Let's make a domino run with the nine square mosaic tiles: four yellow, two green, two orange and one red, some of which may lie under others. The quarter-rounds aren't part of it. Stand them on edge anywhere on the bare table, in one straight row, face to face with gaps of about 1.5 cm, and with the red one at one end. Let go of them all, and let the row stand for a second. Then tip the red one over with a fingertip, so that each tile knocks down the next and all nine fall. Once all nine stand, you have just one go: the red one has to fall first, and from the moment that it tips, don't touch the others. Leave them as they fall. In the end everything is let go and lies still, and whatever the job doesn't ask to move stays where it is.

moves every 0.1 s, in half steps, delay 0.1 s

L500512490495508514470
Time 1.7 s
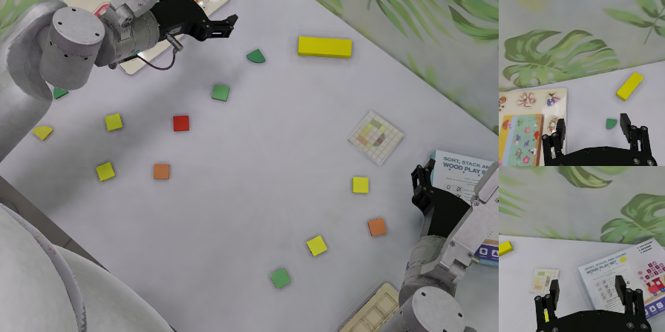C578 R565705291539557572587503451071e508697176 L484709358559559555568500427071e386697279

L501526482493516528470
L506526481493522530479
L506526481491522532495
L494530489495522539500e462406652
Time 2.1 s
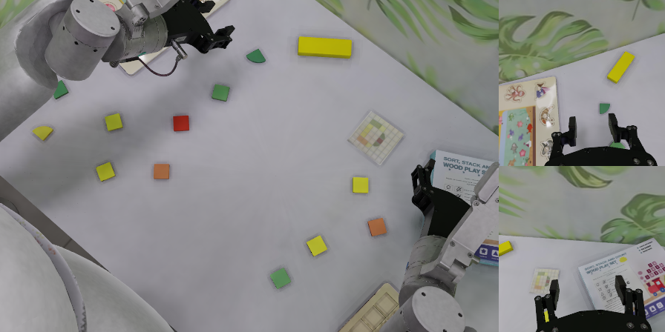C578 R565705291539557572587503451071e508697176 L485714353554572544559504419042e384693291

L494532489495522539500e487402638
L495528494498520537500
L498524491498520534500
L500524487495522534500e538410589
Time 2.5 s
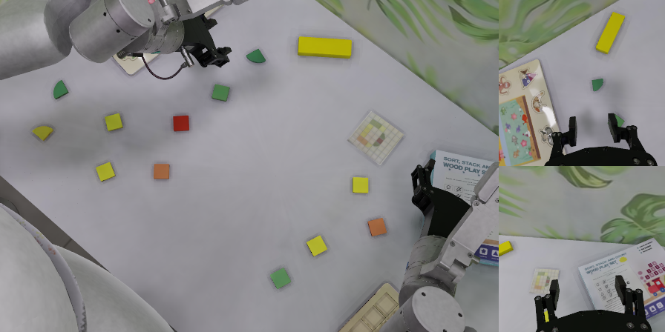C578 R565705291539557572587503451071e508697176 L484721348539586531544513411041e382675316

L500524493495520534500e547404585
L500522497497520532500
L502522496497520532500
L503524490493520533500e583406553
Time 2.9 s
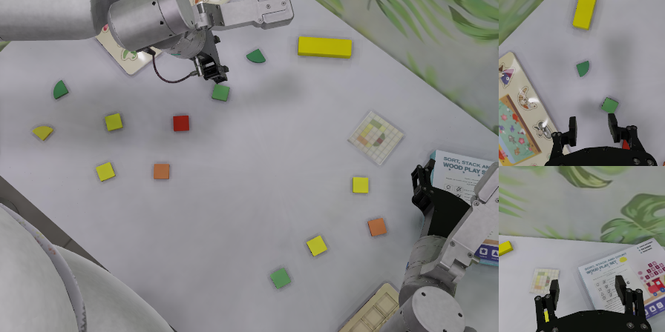C578 R565705291539557572587503451071e508697176 L484728344522595521526515405041e392659331

L502524493495522534500e591400544
L503522498497522532500
L504524495495520534500
L502522499496518531500
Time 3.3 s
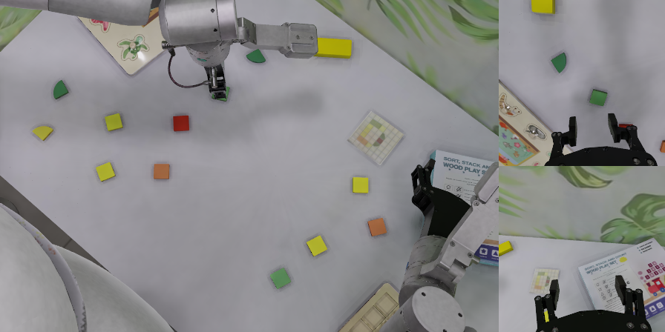C578 R565705291539557572587503451071e508697176 L484734340501599512508512401041e410642338

L501518502498518527500
L501516502498514521500
L501512502499512518500
L500512503497512520500
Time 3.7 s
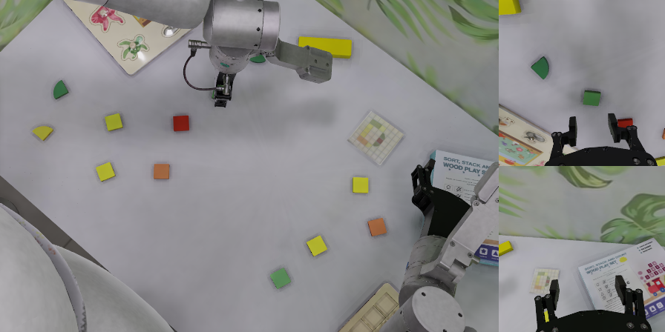C578 R565705291539557572587503451071e508697176 L484739338484598509494508400041e429632337

L501510504497512520500e574474472
L501506504501508514500
L500506507499512518500
L497512502493518528500e582498453
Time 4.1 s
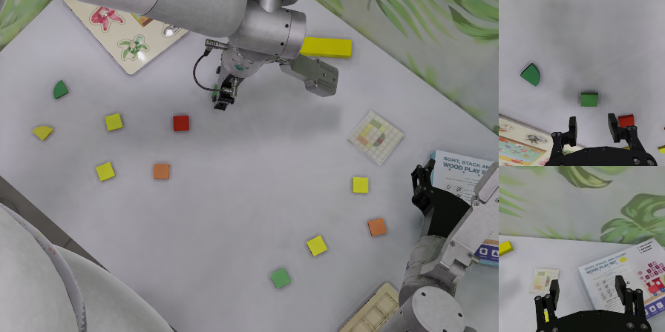C578 R565705291539557572587503451071e508697176 L483741337471595507484503401041e442628331

L502508503497512520500e564500462
L504500509502504506500
L500498507
hold
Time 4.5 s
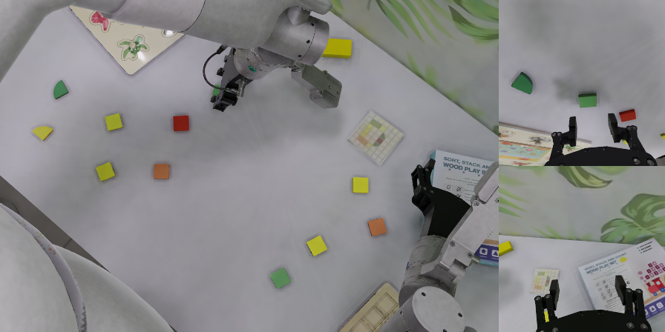C578 R565705291539557572587503451071e508697176 L484742337463593507479499402041e451628326

hold
L502506503
L502512503503502500500
L502516499
L500516497
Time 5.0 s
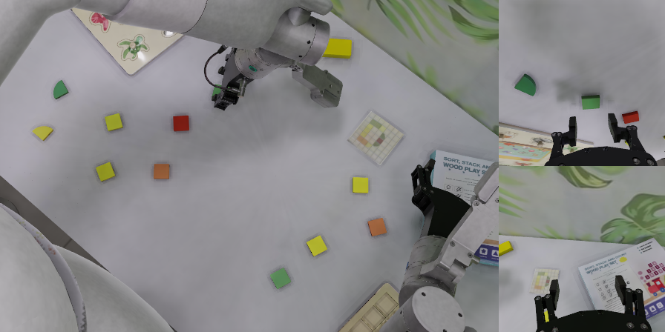C578 R565705291539557572587503451071e508697176 L484743338463593509479501402041e451629326

L500512500
L500512500e494518505
L500514500e494522505
L500518493
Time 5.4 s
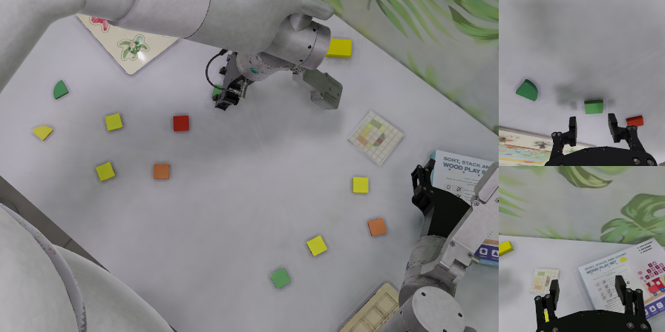C578 R565705291539557572587503451071e508697176 L484746339463593509478501402041e451632326

L500518497
L500516497
L499514498
L499510498
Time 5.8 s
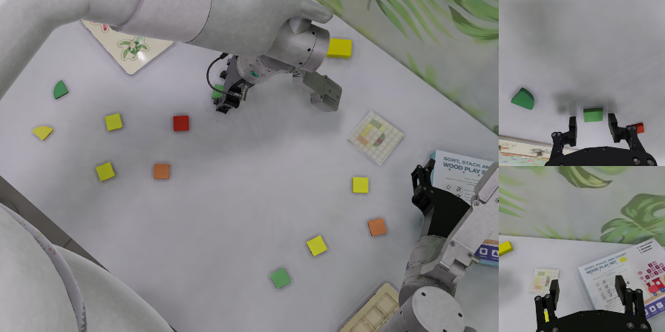C578 R565705291539557572587503451071e508697176 L484748339463593509478501402041e451635326

L499508498
L499506498
L499506498
L499506498e492512503
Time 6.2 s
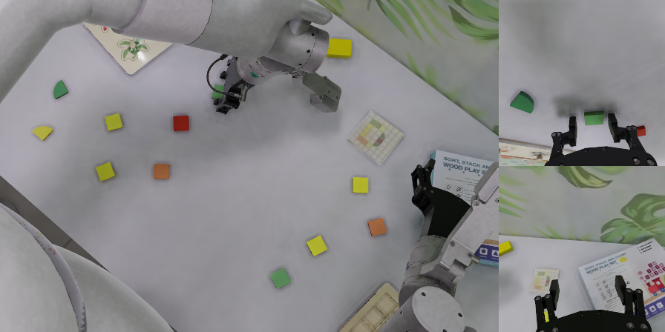C578 R565705291539557572587503451071e508697176 L484749339463593509478501402041e451636326

L498508497e492514503
L500508493
L500506497
L500506497
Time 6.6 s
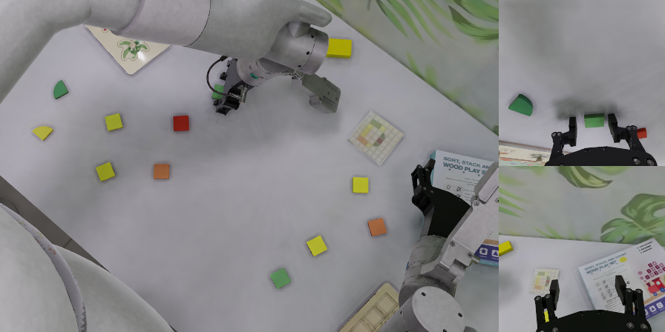C578 R565705291539557572587503451071e508697176 L484750339463593509478501402041e451637326

L498506497
L499506498
L500500500
hold
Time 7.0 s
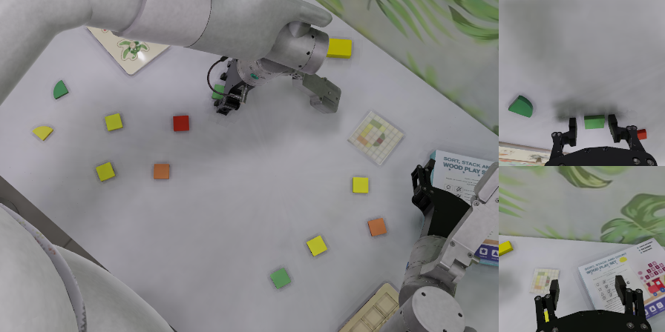C578 R565705291539557572587503451071e508697176 L485751339463593509479501402041e451638326

hold
hold
L500500500500500500494
L500500500500500500494
L500500500500500500488
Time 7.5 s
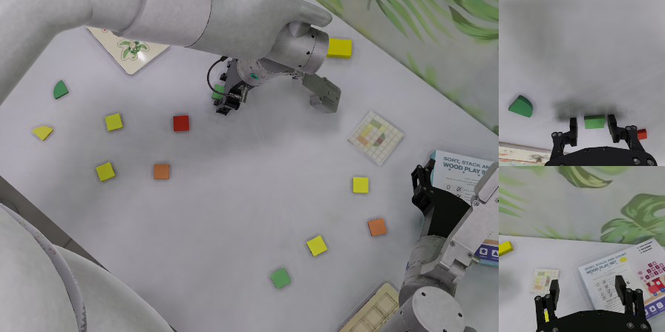C578 R565705291539557572587503451071e508697176 L484751339463593509479501402038e451638326

L500500500500500500488
L500500500500500500488
L500500500500500500488
L500500500500500500488
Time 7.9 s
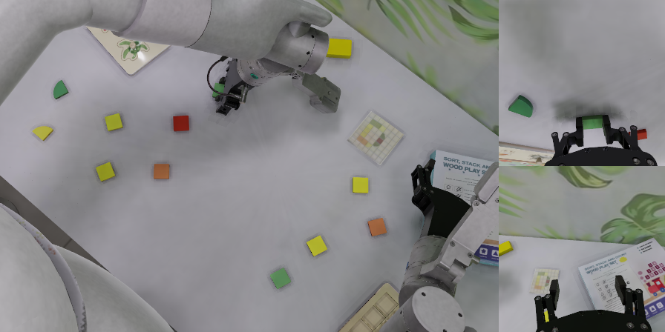C578 R565705291539557572587503451071e508697176 L484751339463593509479501402024e451638326

L500500500500500500488
L500500500500500500494
L500500500500500500494
L500498500500500500494
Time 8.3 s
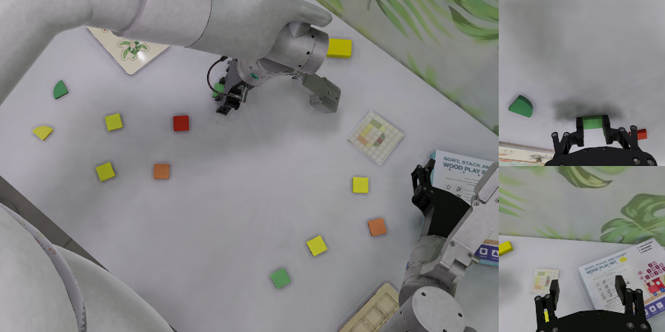C578 R565705291539557572587503451071e508697176 L484751339463593509479501402024e451637326

L500494500500500500504
L501480494494504485500
L502466489485508471500
L499460478481508464500
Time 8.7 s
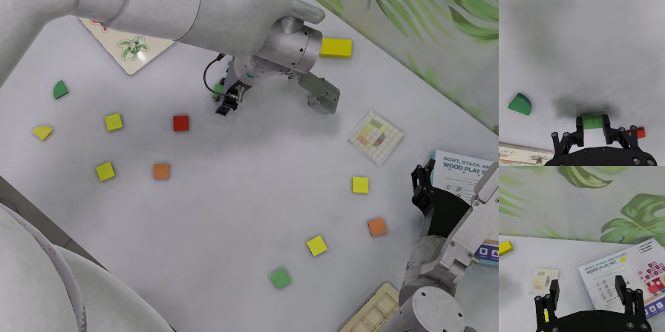C578 R565705291539557572587503451071e508697176 L485748338470595507476499403024e446635329

L499464466482508463500
L495474456481508464500
L495480454481508464500
L496486455483508465500
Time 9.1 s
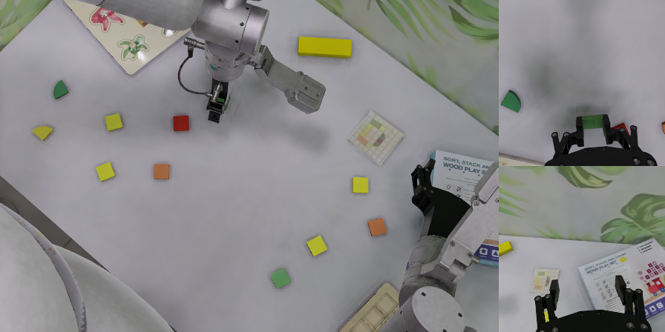C578 R565705291539557572587503451071e508697176 L485743330496600495468494405024e426629337

L497488452483508465500
L494492452482508466500
L493498450482508466500
L489504448480508467500
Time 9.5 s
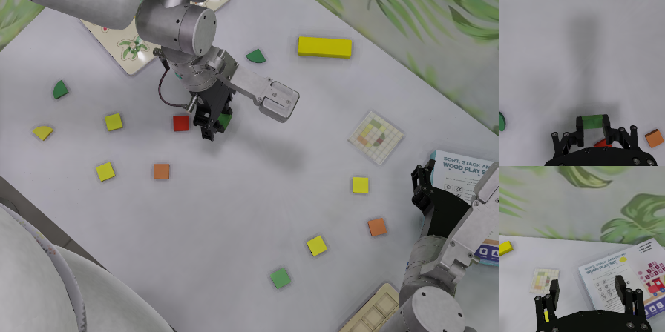C578 R565705291539557572587503451071e508697176 L485740321521596482460492409024e409629339

L491504449480508467500
L493506450480508467500
L491510449480508467500e443540488
L491514449481508469500e452546486
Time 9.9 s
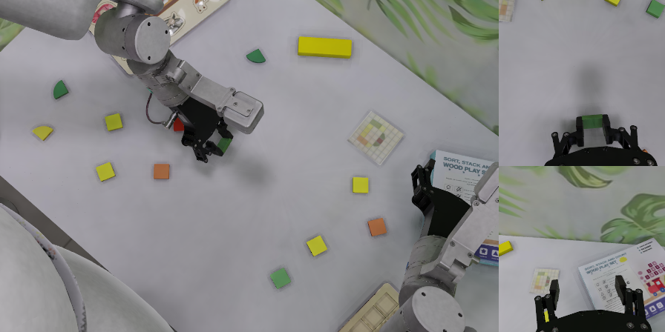C578 R565705291539557572587503451071e508697176 L485740310545583466450492414024e396634338

L495512451481506469500
L497510472488504481500
L497514480491504484500
L503512478490504480500
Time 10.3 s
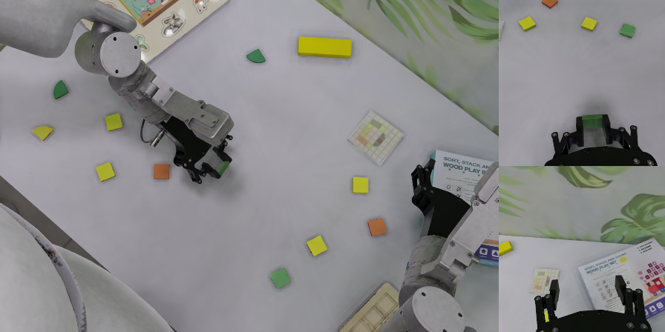C578 R565705291539557572587503451071e508697176 L485742303557569456444494417024e391641336

L499514476488504481500
L498510487493502490500
L500510490493504488500
L506506488491504482500
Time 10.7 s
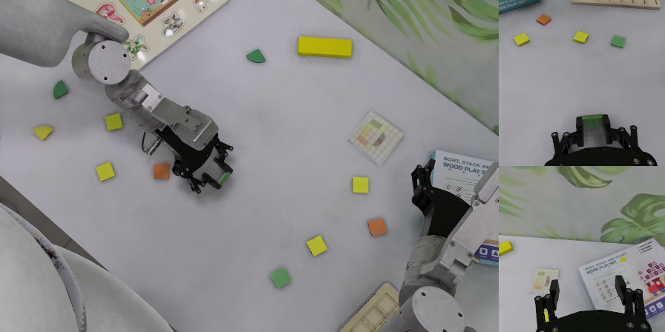C578 R565705291539557572587503451071e508697176 L486743299563561451442495419024e391645336

L500512487490504483500
L500510490493504488500
L502512493491504482500
L507508492485508471500
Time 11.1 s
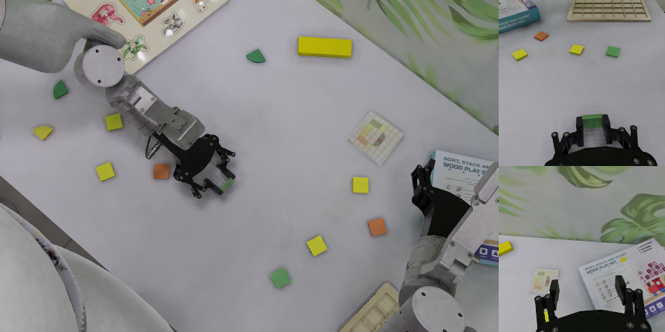C578 R565705291539557572587503451071e508697176 L487743297568549445438498421024e393650335

L501514494488504481500
L499512498
hold
hold
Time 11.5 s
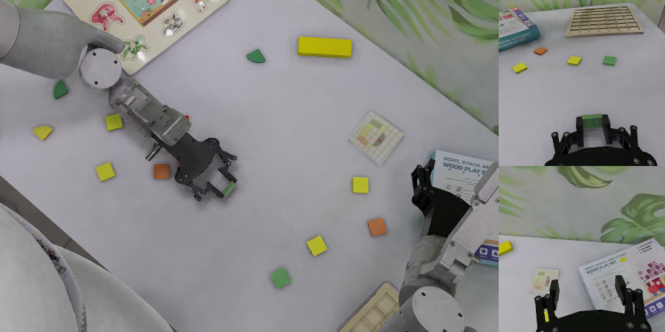C578 R565705291539557572587503451071e508697176 L487745296571538441436500423024e396656333

hold
L506504498
L509508496
L510510493
L505512496
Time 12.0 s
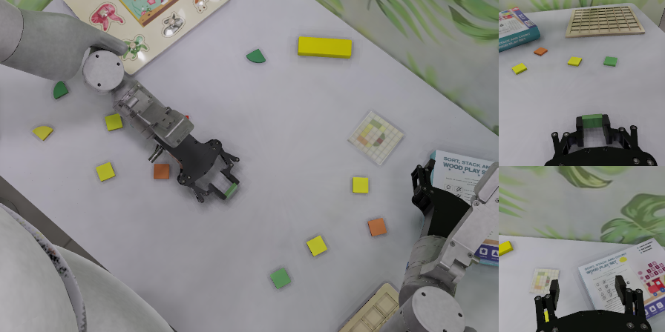C578 R565705291539557572587503451071e508697176 L488746295571537441436500423024e397657333

L503514498
L503510500
L501506502
L501504502
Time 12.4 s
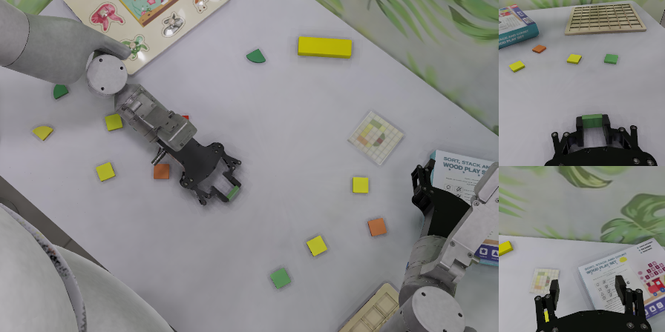C578 R565705291539557572587503451071e508697176 L489748294571537441436500423024e398658333

L500504500
L500506500
L498508501
L497510500
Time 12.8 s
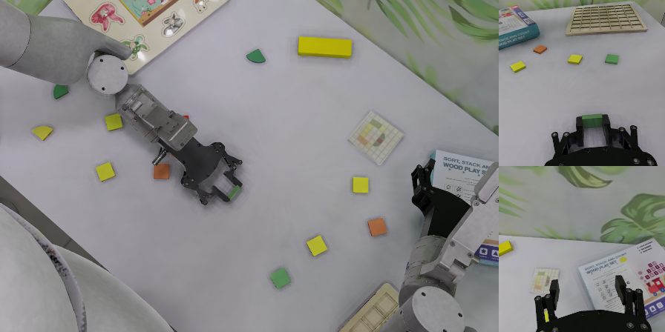C578 R565705291539557572587503451071e508697176 L489748294572537441436500423024e398659333

L500500500500500500500
hold
hold
hold
L498500501500500500517
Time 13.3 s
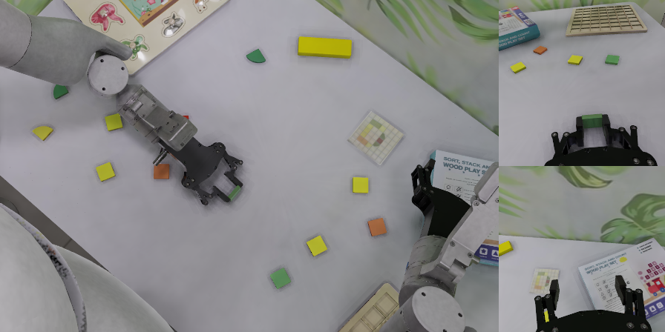C578 R565705291539557572587503451071e508697176 L489748294572536441436501423024e398659333

L498500501500500500517
L487492510513504508513
L478484517525508516500
L472472529530510517500
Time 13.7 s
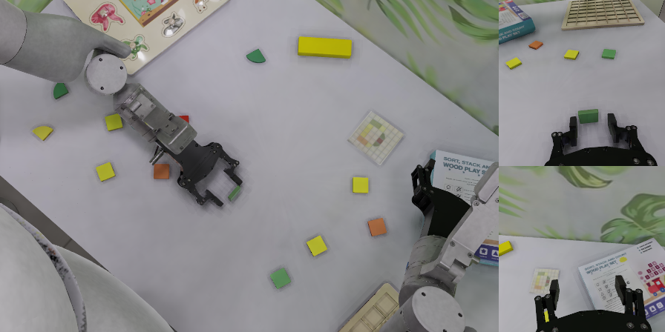C578 R565705291539557572587503451071e508697176 L487748295568544442434502425040e396655334

L465472529530510517500
L460476533529510518500
L459478531529510518500
L457482530532510519500
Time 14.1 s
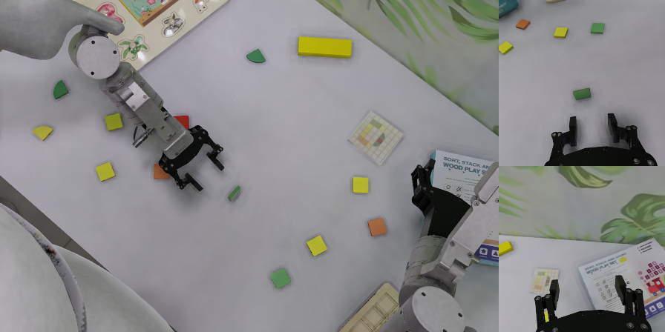C578 R565705291539557572587503451071e508697176 L479744301556565449428508431041e389643336

L456484528530510517500e457468490
L456486528529510518500e459476489
L457488530529510518500
L459488529530510517500
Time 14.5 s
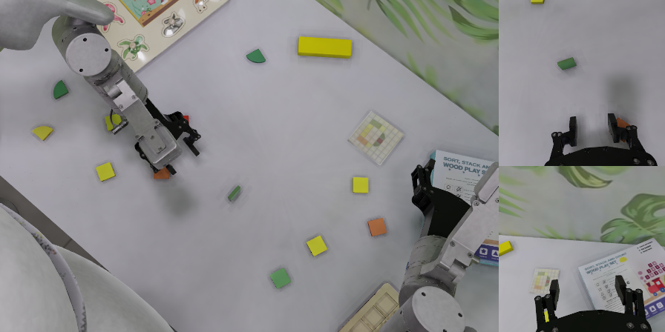C578 R565705291539557572587503451071e508697176 L467743308540584464421511440041e381635334

L456492528530510517500
L454494525529512518500
L454496525529512518500
L455498527529510518500e484500492
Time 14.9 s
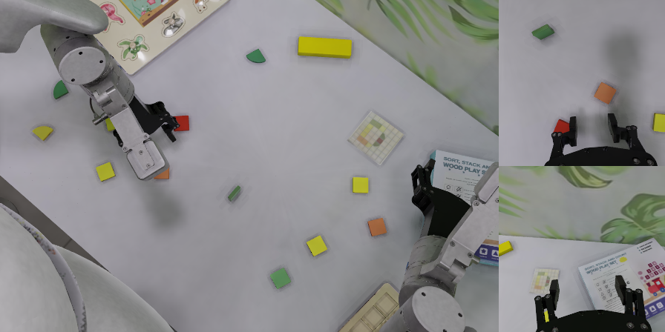C578 R565705291539557572587503451071e508697176 L458742314527594479415513448041e378632333

L454500525527510519500e487506492
L453504521527510519500
L456506518526510518500
L473502508516506511500
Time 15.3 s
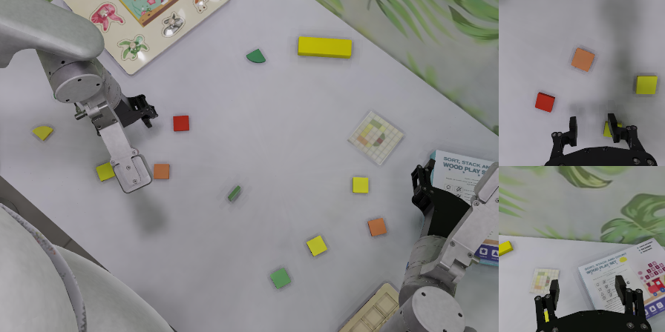C578 R565705291539557572587503451071e508697176 L448743320512599499410510457041e377632332

L480504507516506511500
L478506511520508513500e511514504
L479508506517508512500e510518503
L488508497508504507500
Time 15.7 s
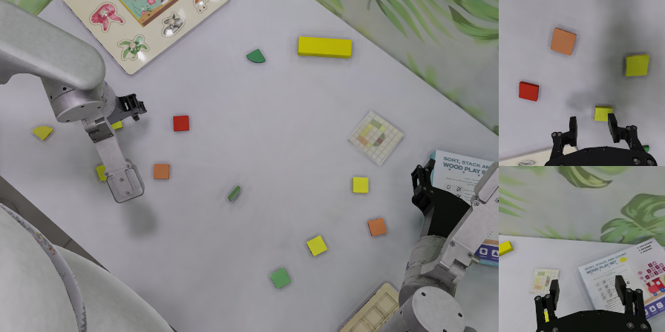C578 R565705291539557572587503451071e508697176 L443743324503599513408508462041e379632333

L492508499509504508500
L490508503513506510500
L487510500514508512500
L489508498512506509500
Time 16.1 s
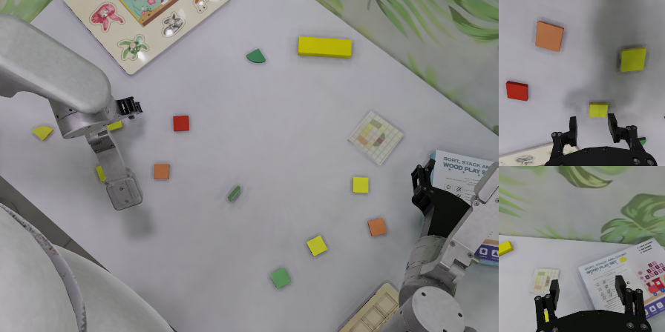C578 R565705291539557572587503451071e508697176 L441745325498598522406506465041e384634335

L492510496517508512500e540528510
L493512498524510519500e568536514
L497512490514508512500
L500508493502504503500
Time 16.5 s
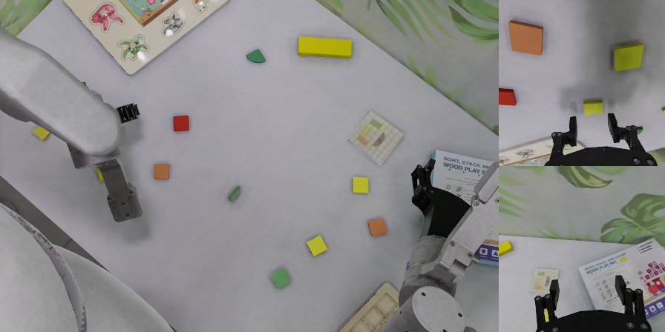C578 R565705291539557572587503451071e508697176 L440746326490593536404501470041e393638337

L498504497
hold
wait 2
L500508500
L499512498500502500500
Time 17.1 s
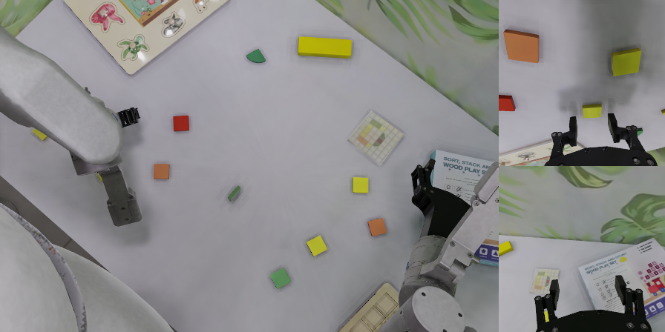C578 R565705291539557572587503451071e508697176 L439747325490593536404501471041e395639338

L498514497
L498514497
L499514498
L500510500e491518494
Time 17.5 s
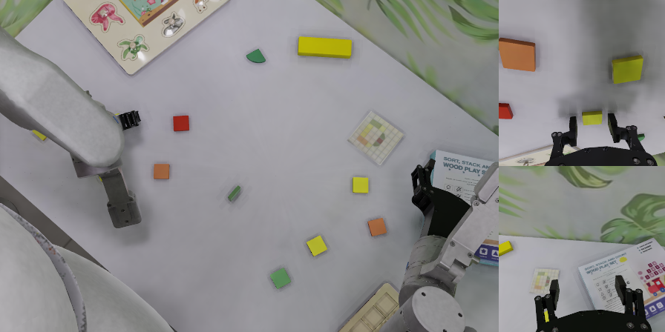C578 R565705291539557572587503451071e508697176 L439749325490593536404500472041e395641337

L500506500e488516494
L496506498
L497504500
L498504501
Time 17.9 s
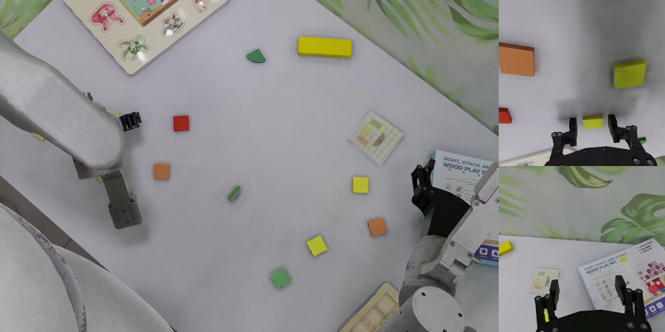C578 R565705291539557572587503451071e508697176 L439751324490593536404501472041e394643337

L500500500
hold
L500498500
hold
L500498500500500500494
L500498500500500500494
L500498500500500500488
L500500500500500500488
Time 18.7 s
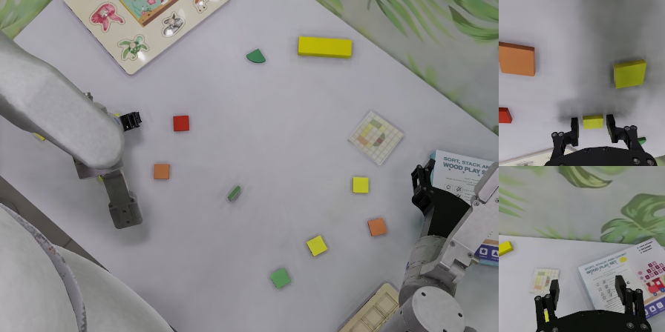C578 R565705291539557572587503451071e508697176 L439750324490593536404501472035e394643337

L500500500500500500488
L500500500500500500488
L500500500500500500488
L500500500500500500488
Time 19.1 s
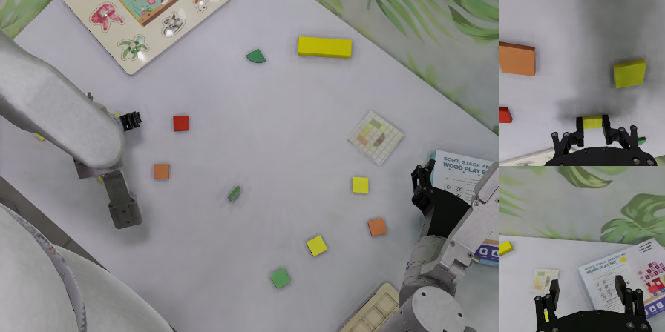C578 R565705291539557572587503451071e508697176 L439750324490593536404501472024e394643337

L500500500500500500494
L500500500500500500494
L500496500500500500494
L500494500500500500504
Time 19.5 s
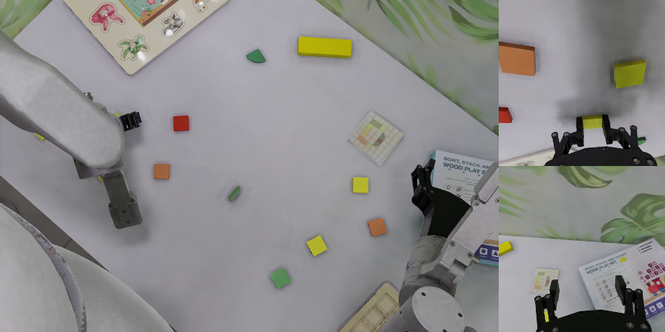C578 R565705291539557572587503451071e508697176 L439750324490593536404500472024e393643337

L505480496488496491500
L511468494475492484500
L525464494472488479500
L537468489472488479500
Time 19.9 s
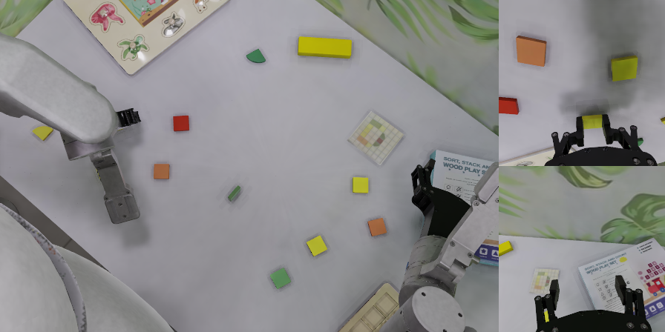C578 R565705291539557572587503451071e508697176 L441745322497598521406504467024e384640334

L544476485472488479500
L545480486473488478500
L544488485472488479500
L542494483470488480500
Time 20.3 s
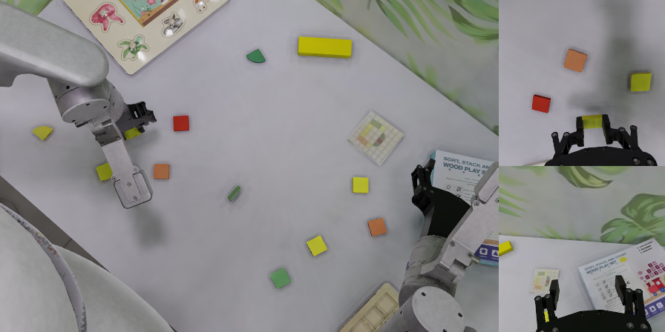C578 R565705291539557572587503451071e508697176 L449741318509600502409510460024e376638331

L542498483471488482500
L541500481471488482500
L541502481473488481500
L541504481473488481500
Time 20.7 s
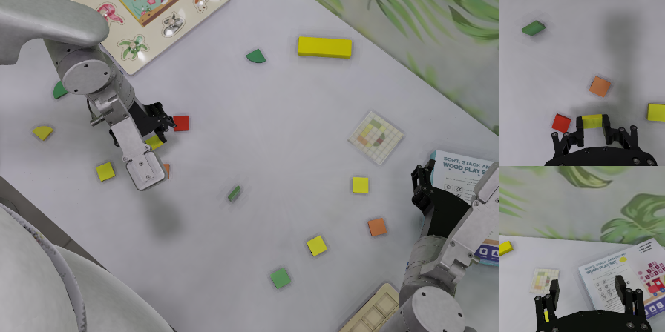C578 R565705291539557572587503451071e508697176 L460740312526594480415513449024e374639330

L540506480471488482500
L542508479468488481500
L542510479470490480500
L540512480471490482500
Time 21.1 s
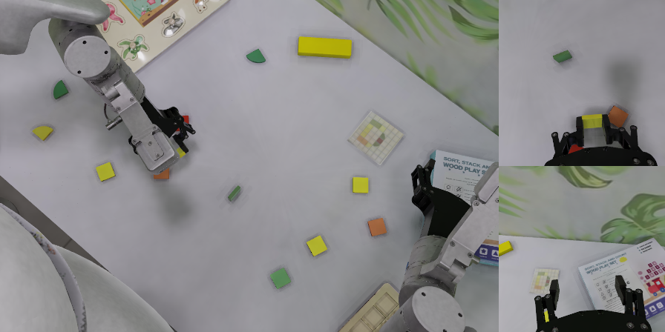C578 R565705291539557572587503451071e508697176 L468741308540585464420513441024e375642330

L539514478470488483500e513540498
L539514478472488483500e515542496
L522512486483492490500
L519512488483494490500
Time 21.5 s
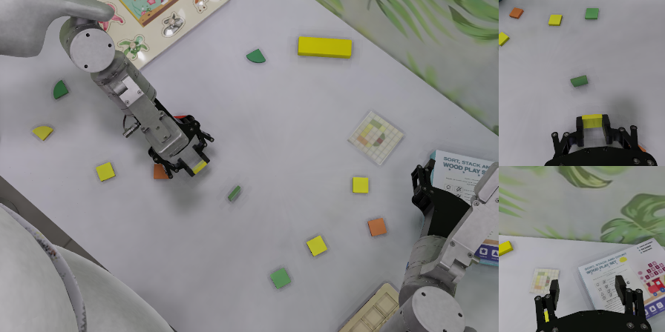C578 R565705291539557572587503451071e508697176 L476743303553570452427509433024e379649330

L522510489480494487500
L519514488482494489500
L511508494491496494500
L508508494490494493500
